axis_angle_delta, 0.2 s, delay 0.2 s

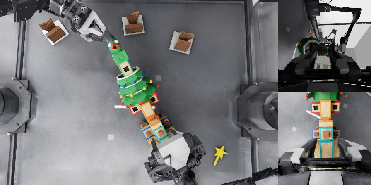R -82 -85 144, 51 28 -81, 50 -87 1, 51. L 187 70 193, -51 -85 -10, -8 -6 99, 25. Camera -7 -11 712, 9 -1 -100, 2 -100 1

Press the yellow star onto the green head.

right position: -2.8 -2.9 3.6; rotation: -0.23 0.95 -0.23 3.6; gripper: 5.2
left position: -3.6 -1.9 6.7; rotation: -0.56 -0.82 -0.11 0.7; gripper: 0.0
